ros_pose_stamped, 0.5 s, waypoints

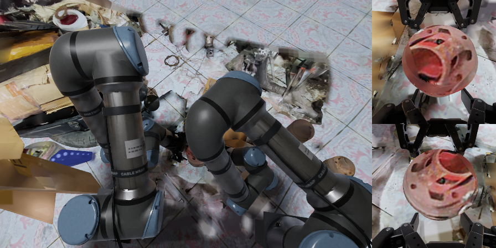R 292 -20 34, 9 54 -84, 98 -18 -1, 77. L 309 87 35, -10 -54 -84, -99 17 0, 75. Camera 78 1 1002, 37 11 -92, 13 -99 -7
right_pose: {position: {x: 0.2919, y: -0.0202, z: 0.0341}, orientation: {x: -0.737, y: -0.614, z: -0.216, w: 0.185}}
right_gripper: {position: 0.0765}
left_pose: {position: {x: 0.3089, y: 0.0867, z: 0.0351}, orientation: {x: 0.618, y: -0.733, z: 0.183, w: 0.219}}
left_gripper: {position: 0.0751}

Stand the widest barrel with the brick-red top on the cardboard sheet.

right_pose: {position: {x: 0.2946, y: -0.0135, z: 0.0453}, orientation: {x: -0.736, y: -0.614, z: -0.217, w: 0.185}}
right_gripper: {position: 0.0762}
left_pose: {position: {x: 0.3091, y: 0.0819, z: 0.0448}, orientation: {x: 0.616, y: -0.734, z: 0.185, w: 0.219}}
left_gripper: {position: 0.0756}
